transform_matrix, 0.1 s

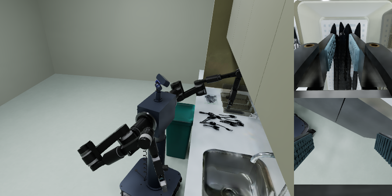R 344 -493 63, 27 2 -96, 63 -76 16, 84. L 501 604 39, -8 -1 -100, -20 98 1, 21. Base. Head 47 35. Camera 630 -1167 1005, -44 76 -47, 86 50 0
right matrix: 0.729 0.630 0.267 0.344 0.650 -0.760 0.018 -0.493 0.214 0.161 -0.963 0.063; gripper: 0.084
left matrix: -0.977 -0.199 -0.078 0.501 -0.199 0.980 -0.010 0.604 0.079 0.005 -0.997 0.039; gripper: 0.021
base: 0.000 0.000 0.000
head: 0.814 0.610

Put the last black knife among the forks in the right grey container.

right matrix: 0.730 0.630 0.266 0.344 0.649 -0.760 0.019 -0.493 0.214 0.159 -0.964 0.063
left matrix: -0.978 -0.196 -0.076 0.502 -0.196 0.981 -0.011 0.604 0.077 0.004 -0.997 0.041; gripper: 0.022
base: 0.000 0.000 -0.001
